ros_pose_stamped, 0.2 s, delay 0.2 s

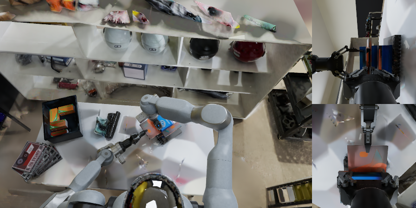R 505 13 143, 8 -10 -99, 78 62 0, 86. L 467 63 129, 61 -79 -1, 0 1 -100, 7. Camera -7 -1 1294, 50 1 -87, 5 -100 1
right_pose: {position: {x: 0.5052, y: 0.0132, z: 0.1429}, orientation: {x: 0.435, y: 0.898, z: -0.028, w: 0.059}}
right_gripper: {position: 0.0865}
left_pose: {position: {x: 0.4665, y: 0.0632, z: 0.1288}, orientation: {x: -0.228, y: 0.672, z: -0.666, w: 0.230}}
left_gripper: {position: 0.0072}

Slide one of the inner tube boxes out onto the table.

right_pose: {position: {x: 0.5067, y: 0.0123, z: 0.1424}, orientation: {x: 0.436, y: 0.897, z: -0.028, w: 0.061}}
right_gripper: {position: 0.0851}
left_pose: {position: {x: 0.4245, y: 0.1140, z: 0.1313}, orientation: {x: -0.229, y: 0.669, z: -0.669, w: 0.229}}
left_gripper: {position: 0.0000}
